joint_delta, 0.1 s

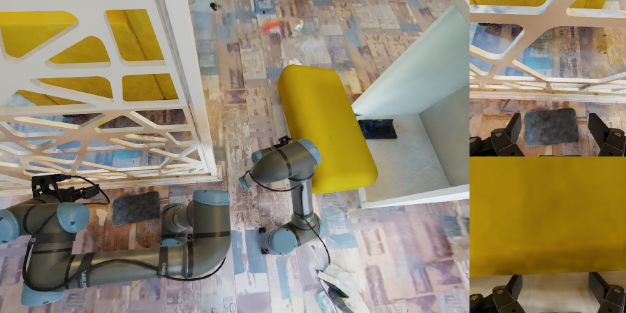R joints -71 -131 -131 -7 18 102, 539 -474 28, 30 -91 -29, -94 -24 -22, 87. L joints -1 -61 -102 -106 62 86, 267 517 427, 50 -1 -87, 3 -100 3, 87. Camera 71 -1 1217, 33 -6 -94, -9 -100 4

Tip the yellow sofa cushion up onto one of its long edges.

R497478492600499416501 L500500500500500500501
